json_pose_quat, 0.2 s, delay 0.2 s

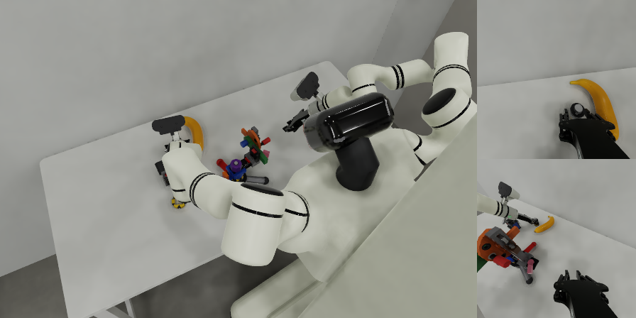R 374 -152 151, 48 26 -84, 48 -88 0, 23. L 570 184 36, 66 -12 -74, -19 -98 -1, 46. Camera -176 348 1035, 48 -27 -83, -49 -87 0
{"right": {"position": [0.374, -0.152, 0.151], "rotation": [0.068, -0.930, -0.236, -0.274], "gripper": 0.023}, "left": {"position": [0.570, 0.184, 0.036], "rotation": [0.032, 0.929, -0.092, 0.357], "gripper": 0.046}}

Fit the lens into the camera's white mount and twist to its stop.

{"left": {"position": [0.572, 0.181, 0.033], "rotation": [0.035, 0.929, -0.088, 0.357]}}
